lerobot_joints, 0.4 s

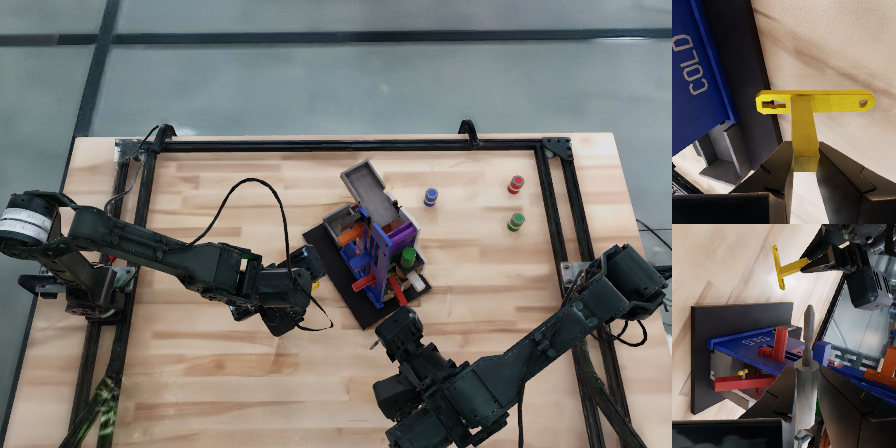R joints 35 115 99 -73 53 -7, -102 -64 206, 66 47 -59, 42 41 81, 11. L joints -7 96 56 -30 -23 65, 28 100 87, 36 -37 -85, -29 83 -48, 12. Camera -310 11 1041, 43 1 -90, 0 -100 -1
{"right_j1.pos": 34.8, "right_j2.pos": 114.8, "right_j3.pos": 98.6, "right_j4.pos": -72.9, "right_j5.pos": 53.4, "right_j6.pos": -7.1, "right_grip.pos": 14, "left_j1.pos": -7.1, "left_j2.pos": 96.0, "left_j3.pos": 56.0, "left_j4.pos": -29.7, "left_j5.pos": -23.5, "left_j6.pos": 65.1, "left_grip.pos": 15}

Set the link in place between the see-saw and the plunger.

{"right_j1.pos": 34.8, "right_j2.pos": 114.8, "right_j3.pos": 98.6, "right_j4.pos": -72.9, "right_j5.pos": 53.4, "right_j6.pos": -7.1, "right_grip.pos": 0, "left_j1.pos": -9.4, "left_j2.pos": 97.3, "left_j3.pos": 56.5, "left_j4.pos": -25.3, "left_j5.pos": -24.3, "left_j6.pos": 56.3, "left_grip.pos": 0}
